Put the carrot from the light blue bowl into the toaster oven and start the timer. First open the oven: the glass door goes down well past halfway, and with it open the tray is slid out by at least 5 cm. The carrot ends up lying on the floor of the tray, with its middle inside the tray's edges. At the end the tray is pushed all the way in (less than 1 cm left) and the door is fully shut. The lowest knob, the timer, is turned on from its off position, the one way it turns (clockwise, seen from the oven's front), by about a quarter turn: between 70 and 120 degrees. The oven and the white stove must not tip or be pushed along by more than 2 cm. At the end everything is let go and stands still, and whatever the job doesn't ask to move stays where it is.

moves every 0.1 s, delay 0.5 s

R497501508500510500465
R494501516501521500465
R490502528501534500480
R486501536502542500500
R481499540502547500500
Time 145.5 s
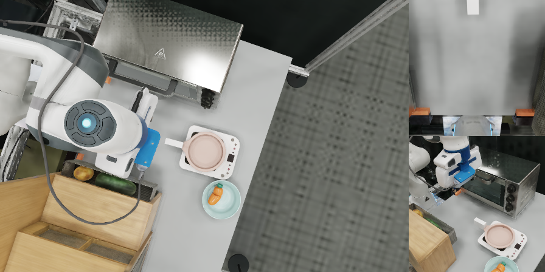C587 R459669260504600497466499406080e344596296

R478497540501549500500
R476496537501548499500
R476496534501546499500
R478497531501543499500
R480498529501541499500
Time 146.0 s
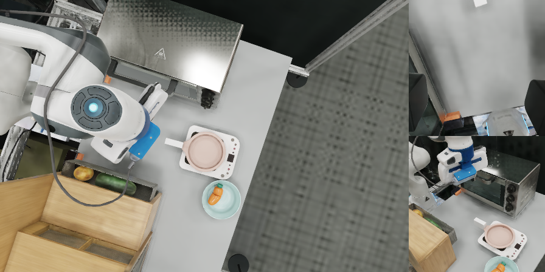C587 R458671269501600498432499426046e343597299

R483500530500539499500
R486501531500539499500
R491505534500537499500
R496508536500535499500
R499508532499528499500
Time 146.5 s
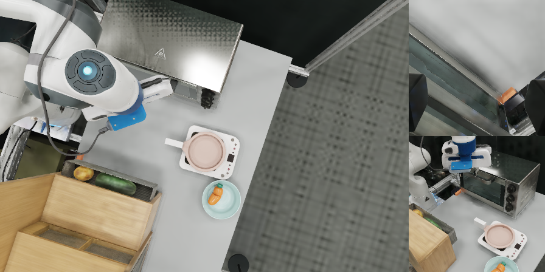C587 R453672285499600500402499480046e338599306

R501508526499523498500
R501504514499515498500
R499501504500509498500
R499499499500506498500
R499498497500504498500
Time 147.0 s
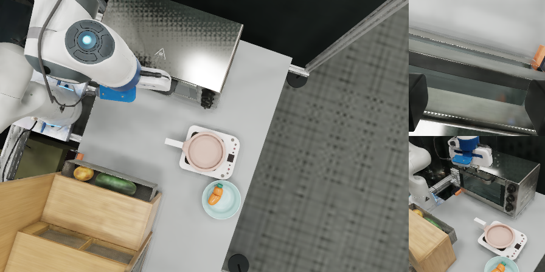C587 R452675298498600501402498519046e336601311

R498498498500504498500
R498498499500503498500
R498498499500503498500
R498498499500503498500
R498498499500503498500
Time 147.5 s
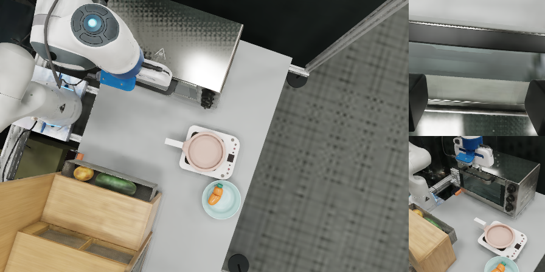C587 R453677301498600500404498529046e336601313

R498498499500503498500
R498498499500503498500
R498498499
R497498500
R497498500
R498498500
R498498500
R498498500
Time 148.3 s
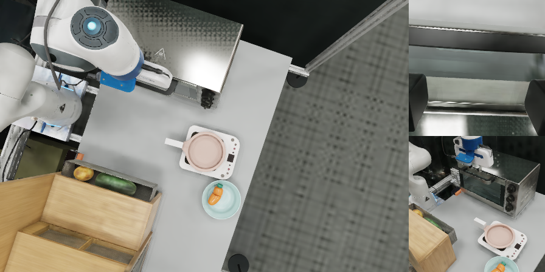C587 R453677301499600501405499531046e336602313

R498499500
R498499500
R498499500
R498498500
R498498500
R498498500
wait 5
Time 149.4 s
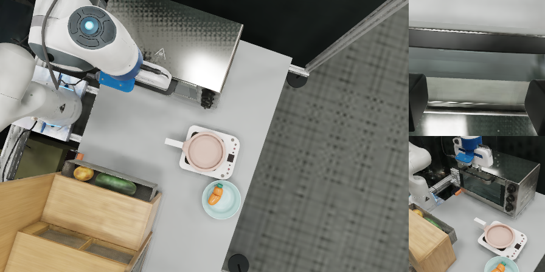C587 R453676301500600500405499531046e335602314

hold
hold
hold
hold
R502508503
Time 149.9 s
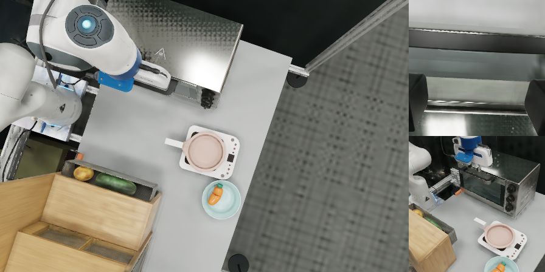C587 R452676301500600500405500532046e335603314

R503516505
R503522504
R503526502
R503526500
R504526498502499501500
R504520494504499500500
R503515490505498500500
R501512482508497499500
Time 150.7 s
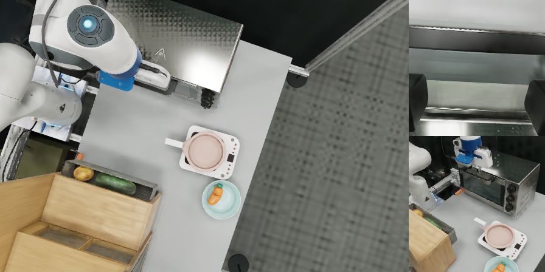C587 R452680302501600499405501532046e335603315

R498512473510497499500
R495515464513497498500
R492519459514497497500
R491524458515497496500
R490527459515497496500
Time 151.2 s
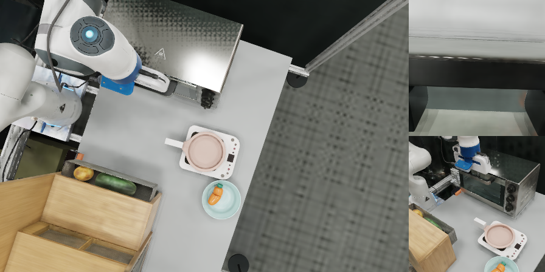C587 R451686300502600501406502534046e335603315

R494522471511496497500
R496525473510496498500
R497529473510496498500
R500526479508497499500
R499531475507497500500
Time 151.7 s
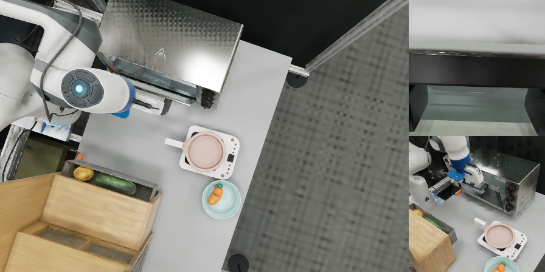C587 R446691286507598517406501534046e335602312

R498534473506497500500
R498536474505496501500
R498536475504497501500
R500532480503497502500
R501528485502497502500
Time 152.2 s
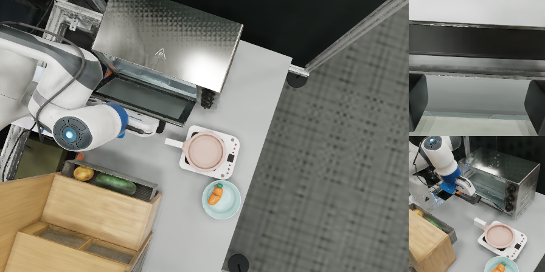C587 R443698276511596526406502534046e338600308

R502523488500496502500
R502520488499496502500
R501517488497496502500
R500514487495496503500
R498511486493496505500e517497498
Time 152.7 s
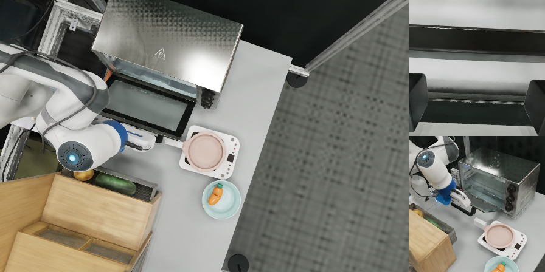C587 R440707268511595528406501534046e345597303

R497509485491496506500e516498501
R498497488491496506500
R500483492493497505500
R502468496494498504500
R501456498494498504500
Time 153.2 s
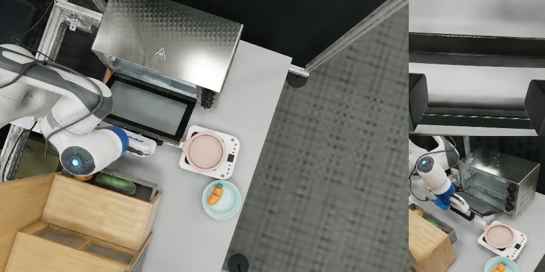C587 R440710264511596525406502534046e349596302

R499455498494498503500
R497459498495499503500
R496474498496499503500
R496487498497499504500
R497496497497499504500
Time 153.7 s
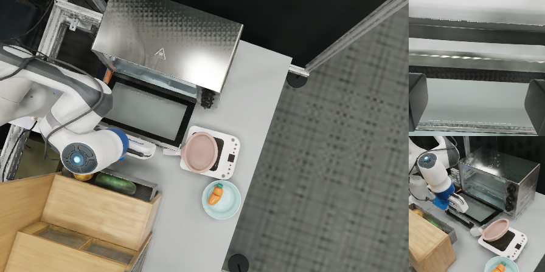C587 R440705261507598518405501532046e348597306

R498500497498499504500
R499500497498498504500
R499500497498498504500
R499500497498498504500
R499500497498498504500
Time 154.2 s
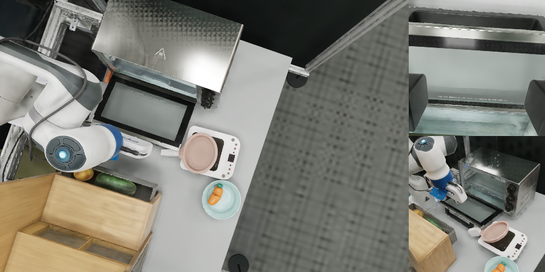C587 R440695261508599515405503532046e341600311

R499500497498499504500
R499500497499499504500
R500500498499499503500
R501500498
R501500498
R501500498
R501500498
R501499498
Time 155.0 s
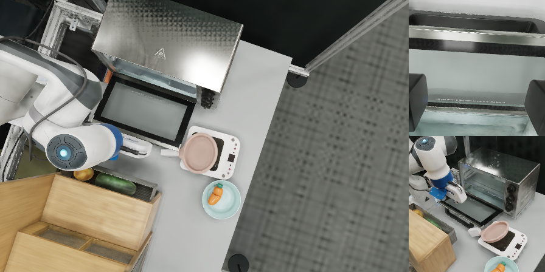C587 R439695261506599514405502532046e341600312

R502499498
R502500499
R502501499
R502501499
R502501499
R502501499
R502501499
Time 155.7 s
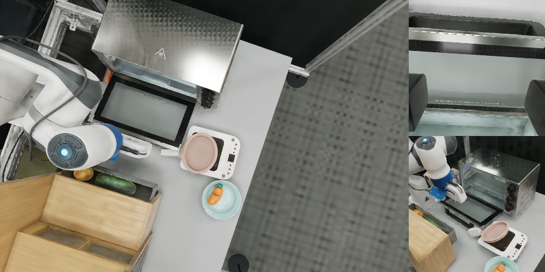C587 R439695260505599513405501531046e341600312

R502501499
R502502499
R502502500
R502502500
R502502500
R506504512506500499500
R510505523510500497500
R516507537516500495500
R520507546519499493500
R518507543518499494500
R517508543519498493500
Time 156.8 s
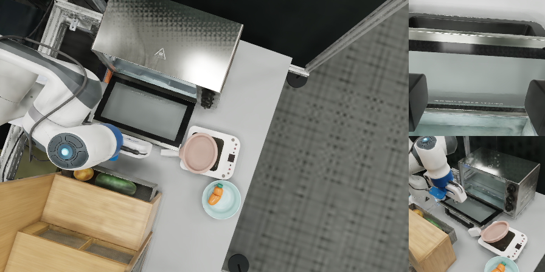C587 R439694261504599513405500531046e341600311

R517508544520499492500
R516508541519498492500
R515509541518498492500
R515510542518499492500
R516510543518499492500
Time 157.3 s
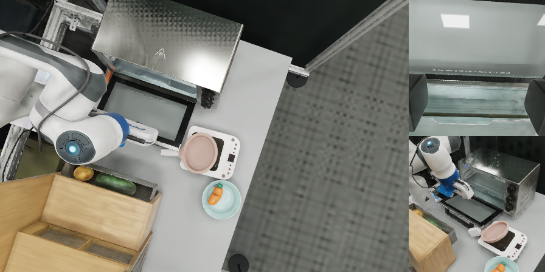C587 R444696275509595530405499532046e341599307

R516512544516499492500
R516513544515500492500
R515513538512500493500
R513514535511500494500
R512514531509500494500
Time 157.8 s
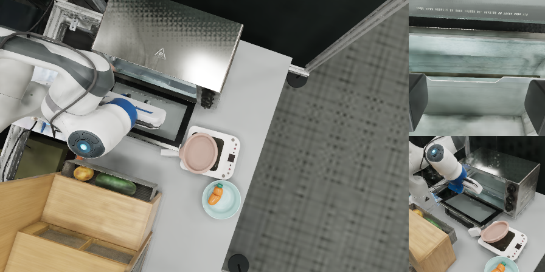C587 R450697292515585551405498531046e344597302

R511512523507500495500
R509516515504501495500
R508519509503501496500
R506517504502501496500
R505518502501501497500
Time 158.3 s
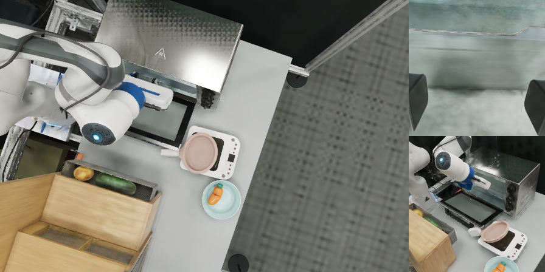C587 R455700308519574564405497531046e349595298

R505517500500501497500
R504516500500501497500
R504513501500501497500
R503513501499501497500
R503513501499501496500
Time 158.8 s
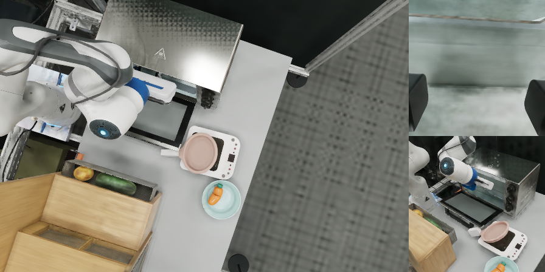C587 R456704312519571568405497530046e354595296

R503515500499501496500
R502514500499501497500
R502512500
R502510500
R502507500500501497500
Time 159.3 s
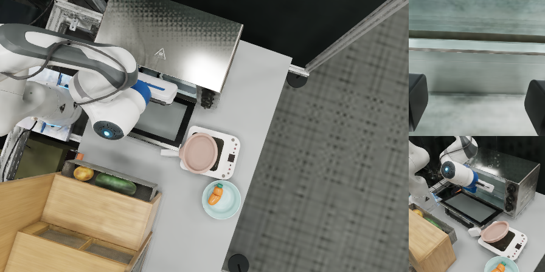C587 R456707312519571568405497530046e358594295

R502506500500501496500
R502506500500501496500
R502506499499501497500
R502506499499501497500
R501506499499501497500
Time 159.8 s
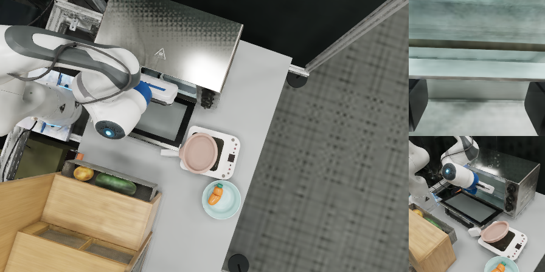C587 R457709312519571568405497530046e360594295

R501506499499501497500
R501506499499501497500
R501506499499501497500
R501506499499501497500
R500506500
R499505500
R498504499
R498503499
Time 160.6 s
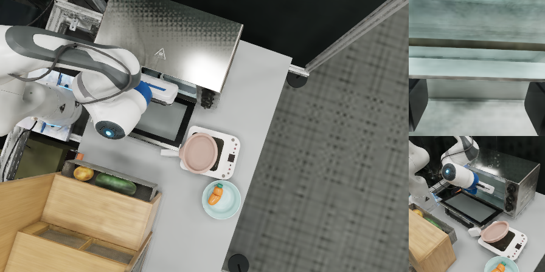C587 R457709312520571568405498531046e360594295

R498503498
R497504496
R496505493498500500500
R495505491497500501500
R494506489496500501500
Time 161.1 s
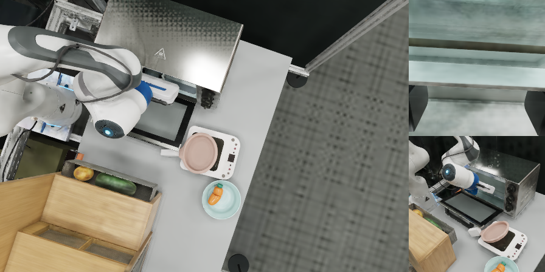C587 R458710312522571567405500531046e361594295

R493506484495500502500
R492506480493500502500
R490506476492500503500
R488506474491501503500
R486506470490501504500
R483506467488501505500
R481506464487501505500
R480505463487502505500
R478505462487502505500
R477505463486502505500
R477504463486502505500
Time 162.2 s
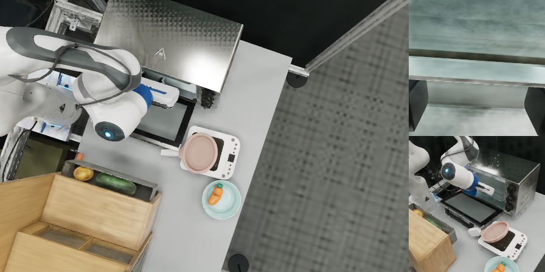C587 R457710307520576563404500530046e360594295

R477504464486502504500
R477504465487502504500
R477503466487502504500
R480503474490502504500
R483503483492502503500
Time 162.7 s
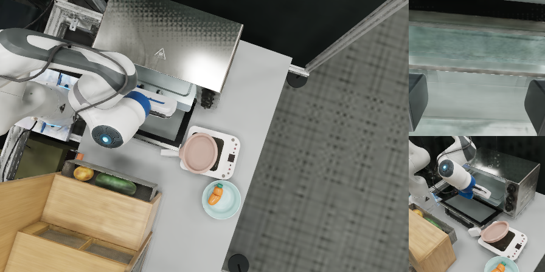C587 R455710296516584553404500529046e358594296

R485503489494502502500
R486503492495502502500
R486503492495502502500
R486503493495502502500
R486503493495502502500
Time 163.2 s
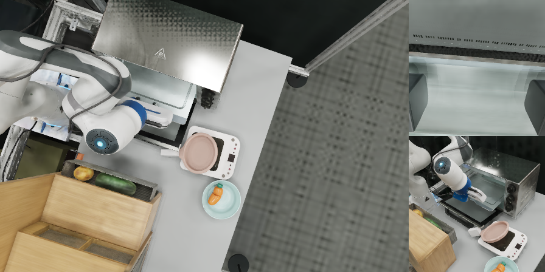C587 R452711288514589544404500529046e355595297

R486503493495502502500
R486491493492502503500
R486479493489502504500
R488463494486503505500
R490447496484503505500
R501441485483504505500
R510441474481504505500
R522456458483505505500
R533472447486506506500
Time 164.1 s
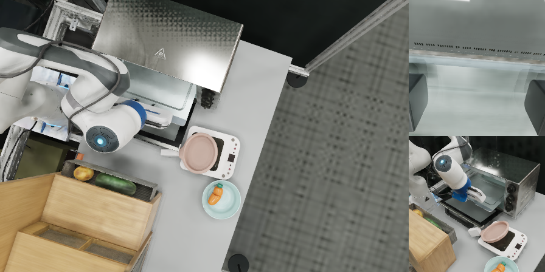C587 R451709287511592539404499528046e353595299

R540485440489506507500
R547494438491506508500
R552499437492506508500
R555500437492506508500
R554502437492506506500
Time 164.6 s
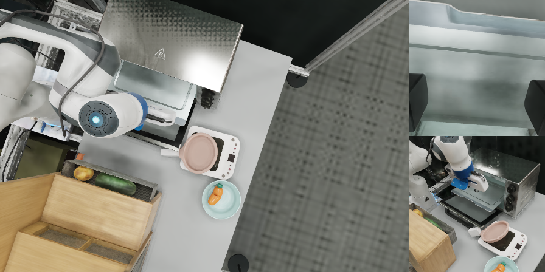C587 R458690279509598519405503530046e350596303

R553503436493506505500
R549507435494506505500
R547510434494506504500
R543516433495507504500
R541520432496507503500
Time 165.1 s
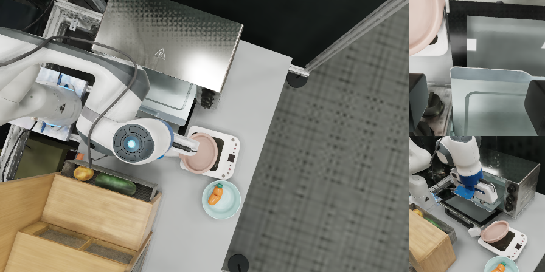C587 R475689257504600507406501533046e368595293

R537523432497507503500
R535524433498506502500
R531522439498506502500
R528518445497505502500
R522513455497505502500
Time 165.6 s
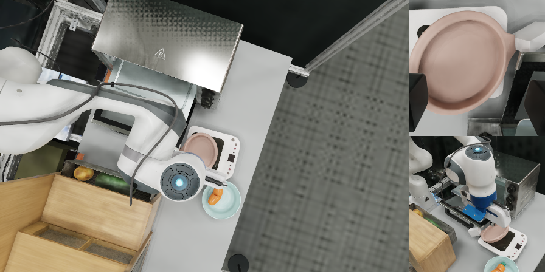C587 R493695233502600502407501537046e388601275

R518507462497504502500
R510500474497503503500
R504495482497503503500
R499492488497502503500
R496490491497502503500
